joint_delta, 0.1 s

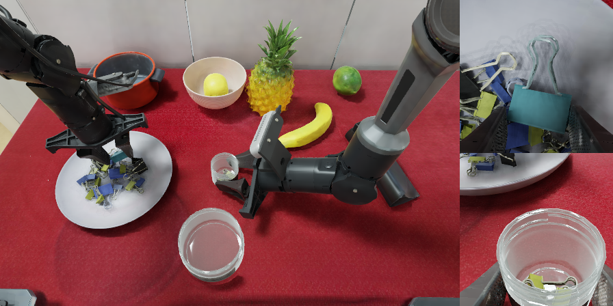R joints 29 131 -34 -41 -64 -3, 265 -8 26, 30 85 -44, 94 -33 -1, 51. L joints -16 105 -48 -6 30 -30, 289 204 53, 10 -7 -99, 28 -95 9, 38. Camera -2 -22 458, 59 2 -81, 2 -100 -1

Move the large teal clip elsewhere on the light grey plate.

R500500500500500500496 L483530447532523386494
